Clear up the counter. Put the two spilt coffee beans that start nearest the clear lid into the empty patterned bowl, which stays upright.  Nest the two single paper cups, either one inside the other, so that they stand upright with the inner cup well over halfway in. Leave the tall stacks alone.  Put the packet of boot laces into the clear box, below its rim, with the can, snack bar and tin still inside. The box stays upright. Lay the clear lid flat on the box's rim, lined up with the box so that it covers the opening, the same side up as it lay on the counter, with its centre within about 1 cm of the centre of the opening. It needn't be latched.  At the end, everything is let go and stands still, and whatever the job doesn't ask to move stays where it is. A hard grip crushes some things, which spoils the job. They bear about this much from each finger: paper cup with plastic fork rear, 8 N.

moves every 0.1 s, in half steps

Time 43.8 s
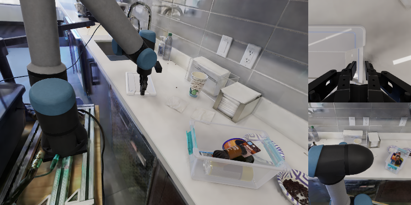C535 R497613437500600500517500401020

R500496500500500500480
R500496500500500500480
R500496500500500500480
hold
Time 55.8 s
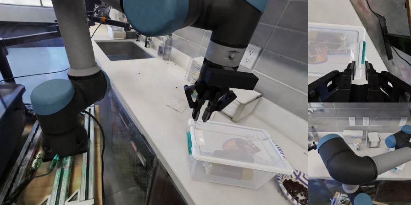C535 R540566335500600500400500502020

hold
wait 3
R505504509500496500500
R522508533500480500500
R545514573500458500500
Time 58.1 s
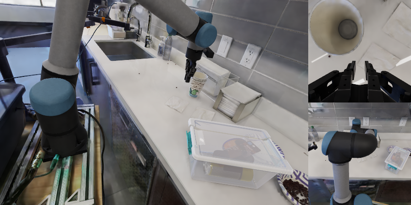C535 R553589442501600500506500400020

R424558676498430501500
R421554659498436501500
R435542619499452502500
R454532581499468502500
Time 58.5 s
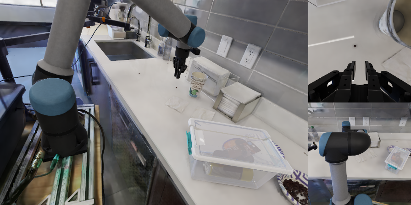C535 R544595462501600500533500406020

R470522550501480502500
R485514527500488500500
R492510515
R496508507
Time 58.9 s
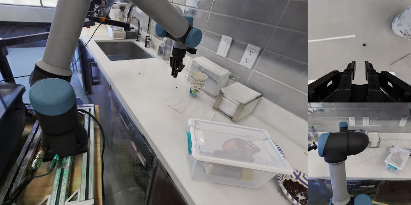C535 R541596467501600500539500408020

R497508503
R498506501
R498506501
R498504499
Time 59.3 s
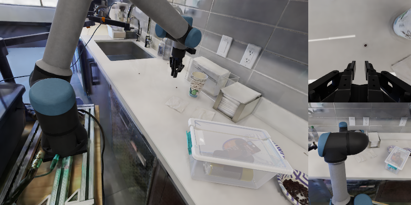C535 R541597468501600500540500408020

hold
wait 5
R521528500
R556586501
R573616501
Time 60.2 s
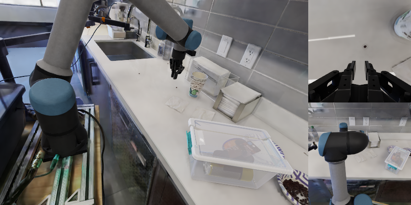C535 R543601467500600500540500408020

R566604500
R548574499
R529542500
R516520500
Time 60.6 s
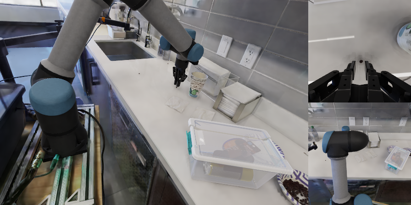C535 R549612467500600500540500408020

R511508501
R508502500
R506500500
R504498501
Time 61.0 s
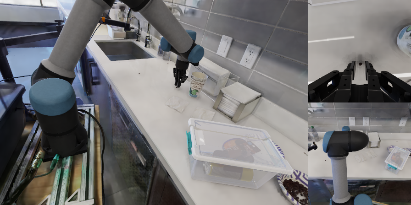C535 R550612467500600500540500408020

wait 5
R498502499
R498504499
R498506499
R498508499
R498510499
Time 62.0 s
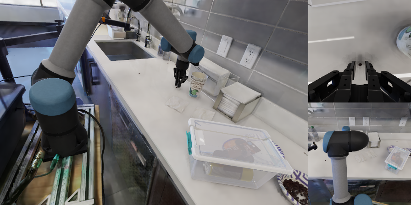C535 R550612467501600500540500408020

R498510499
R498510499
R498512499
R498510499
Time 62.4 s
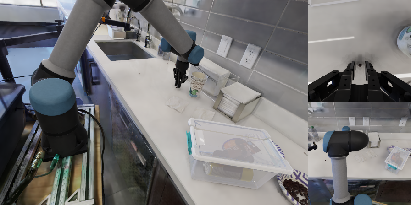C535 R550613467501600500540500408020

R498510499
R498510499
R498510499
R498510499
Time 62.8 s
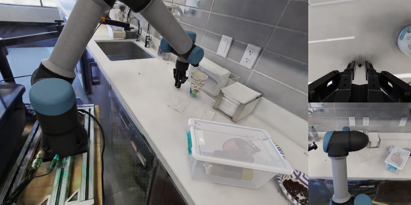C535 R550614467501600500540500408020

R498510499
R498508501
R498508501
R498506501
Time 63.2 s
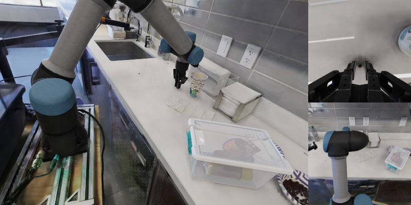C535 R550614467501600500540500408020

R498506501
R498504499
hold
hold
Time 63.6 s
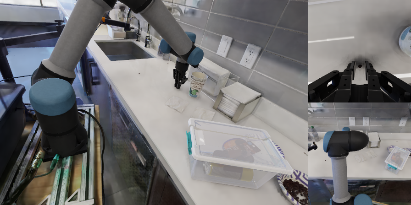C535 R550615467501600500540500408020

hold
hold
hold
R500502500
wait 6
R500498500
R500496500
R500496500
R500496500
R500496500500500500480
R500496500500500500480
R500496500500500500480
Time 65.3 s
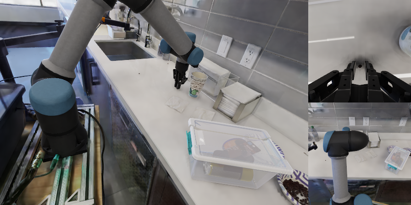C535 R550615467500600500540500408015

R500496500
R500494500498502501490
R500494500498502501493
R500494500500500500493
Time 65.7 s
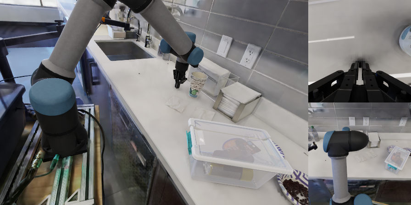C535 R550615467500600500539500408007

R502496501500500500493
R502496501
R502496501
R502496501
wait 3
R498474492
R495450483500502500493
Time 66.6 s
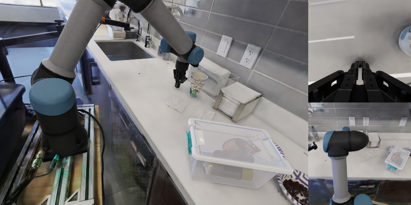C535 R550614467500600500539500408007

R488420456499514504493
R483396430500526506493
R476384407499538511493
R471376394499544513493
